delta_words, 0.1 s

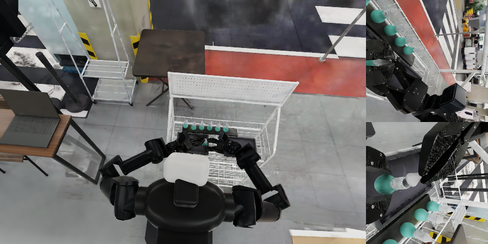R 170 1232 540, -71 58 39, 48 0 88, 37. L 153 1142 530, 84 36 42, 45 -1 -89, 6. Camera 1335, 1 87 50, 100 -2 0

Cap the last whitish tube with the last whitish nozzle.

R right 0 close 37 L right 4 down 1 away 1 tipaway 0 close 6
